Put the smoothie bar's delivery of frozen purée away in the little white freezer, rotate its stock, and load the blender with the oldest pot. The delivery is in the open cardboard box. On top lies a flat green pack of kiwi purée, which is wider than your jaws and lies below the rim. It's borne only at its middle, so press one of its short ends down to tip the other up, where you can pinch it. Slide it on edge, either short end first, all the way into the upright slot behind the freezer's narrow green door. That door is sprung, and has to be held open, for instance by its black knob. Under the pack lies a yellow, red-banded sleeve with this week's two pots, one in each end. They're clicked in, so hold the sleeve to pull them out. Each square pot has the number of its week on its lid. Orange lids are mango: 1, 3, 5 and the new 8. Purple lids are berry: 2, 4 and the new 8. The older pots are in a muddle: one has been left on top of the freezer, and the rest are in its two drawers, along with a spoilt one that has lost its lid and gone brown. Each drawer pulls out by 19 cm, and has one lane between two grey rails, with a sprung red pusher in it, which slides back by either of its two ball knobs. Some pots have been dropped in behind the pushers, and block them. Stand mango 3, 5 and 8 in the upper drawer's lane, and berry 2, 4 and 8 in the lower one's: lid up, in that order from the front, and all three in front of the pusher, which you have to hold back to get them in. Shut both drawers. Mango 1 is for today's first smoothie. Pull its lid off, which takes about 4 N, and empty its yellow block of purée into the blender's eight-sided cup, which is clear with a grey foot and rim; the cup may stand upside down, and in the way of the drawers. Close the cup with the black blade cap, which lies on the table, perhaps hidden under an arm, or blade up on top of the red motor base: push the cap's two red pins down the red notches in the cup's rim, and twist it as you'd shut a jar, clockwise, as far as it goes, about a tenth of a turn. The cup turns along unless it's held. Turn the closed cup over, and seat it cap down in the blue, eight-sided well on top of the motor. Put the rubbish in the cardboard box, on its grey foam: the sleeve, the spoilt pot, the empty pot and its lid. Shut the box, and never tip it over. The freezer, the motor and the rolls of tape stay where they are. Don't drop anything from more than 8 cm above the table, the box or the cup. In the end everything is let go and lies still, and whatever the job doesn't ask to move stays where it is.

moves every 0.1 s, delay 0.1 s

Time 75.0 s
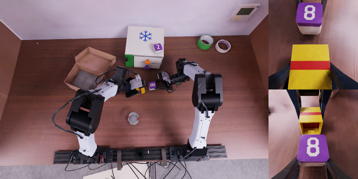C569 R531720340414549489486498599040 L510721336570570514521499402046

R531466496498523503490 L495451510504497499490
R528471497496523504490 L487442515506494498490
R522483495492520504490 L485441518508493497490
R520494493491519505490 L478444520507491497490
R520499494492519505490 L474450517505489498490
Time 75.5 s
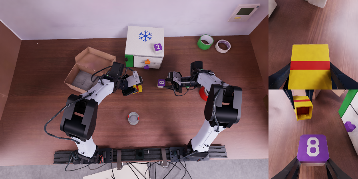C569 R542710340414549515512492599040 L504711336566574515526496404046

R522501493492519505490 L469452517504488499490
R516500494492514505490 L479458516505491498490
R516504495493514504490 L479456516506491498490
R518508496495515503490 L476456514504490499490
R523511494494518504490 L469452515504488499490
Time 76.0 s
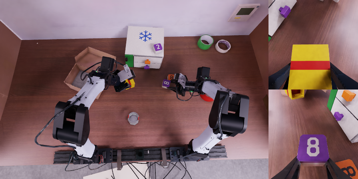C569 R549711339417547530531494595040 L493703339561576521538494408046

R518510494493514503490 L478456516506490499490
R514513494493512503490 L477456515506490499490
R512515496495510502490 L474457512505490499490
R514518495495511502490 L467453514505488500490
R512514496495509502490 L476457514506491499490
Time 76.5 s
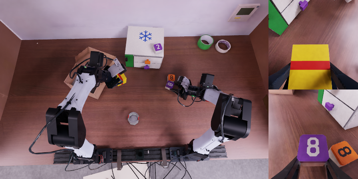C569 R554715338422547542545495589040 L481695342556579526551492414046

R508519496495506503490 L476459514507490500490
R505524497496504503490 L471464512505489500490
R504530495495503503490 L464464512504486501490
R502528492492503503490 L460466514504485501490
R503519492493502503490 L459472514504485502490
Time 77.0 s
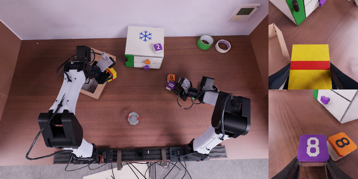C569 R556720339424546546549494587040 L467688346549581532563493423047

R503512495495502502490 L459477514504485502490
R503511496495502502490 L459484514503485502490
R503511495495502502490 L459490513501485502490
R503511495495502502490 L458495513500485502490
R502510496496502502490 L470497511500489501490
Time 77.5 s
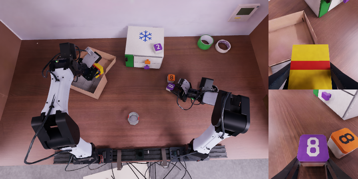C569 R557721338424547545550496587040 L450685350538583541577496436047

R501507497497501502490 L470498511500489501490
R500503498 L467497513501487501490
R500502499 L459498514500485502490
R500502499 L468496512501488502490
R500502499 L468498513501488502490
